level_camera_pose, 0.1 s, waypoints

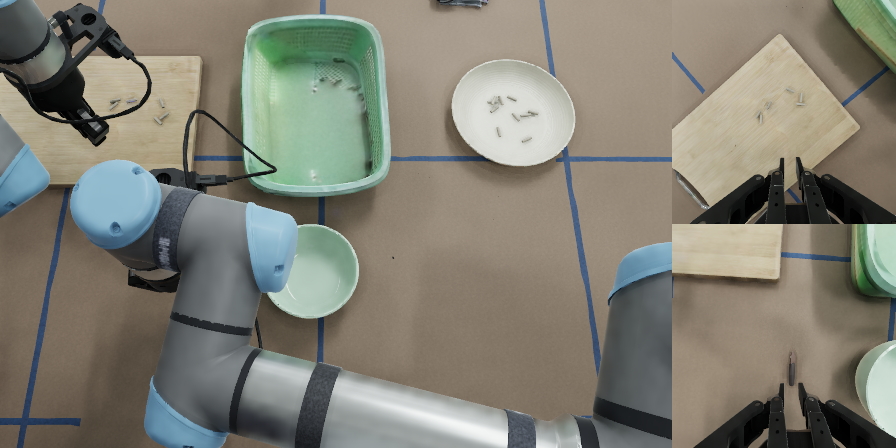R -187 751 186, 0 100 0, 100 0 8, 24. L -355 724 412, 0 100 0, 76 0 -65, 20. Camera 796, 1 94 35, 100 -1 0
R453688297500600500600500508024 L411681353500600500576500435020

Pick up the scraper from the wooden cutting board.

R453688297500600500600500505024
